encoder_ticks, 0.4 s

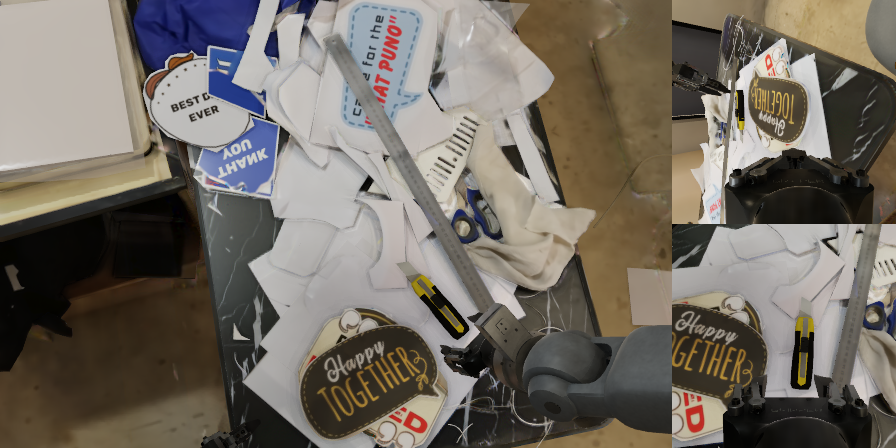R joints 30 46 -118 119 97 -13 26, 348 -142 69, 28 27 -92, 71 -70 1, 57. L joints 88 -3 28 -129 52 18 -8, 211 148 103, 48 -60 -64, -39 50 -77, 0. Camera 197 36 1245, 26 0 -97, 2 -100 0
2387,2568,710,3407,3148,1902,2348,57,3044,2013,2362,577,2643,2258,1952,0

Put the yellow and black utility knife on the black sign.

2379,2555,718,3390,3160,1919,2342,59,3044,2013,2362,577,2643,2258,1952,0
